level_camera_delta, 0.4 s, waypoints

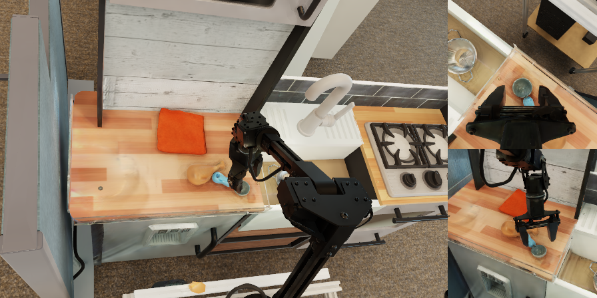R 249 685 322, 25 94 -24, -69 0 -73, 49. Camera 876, 25 84 47, 96 -29 0

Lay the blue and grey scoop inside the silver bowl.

R506517495500500500501
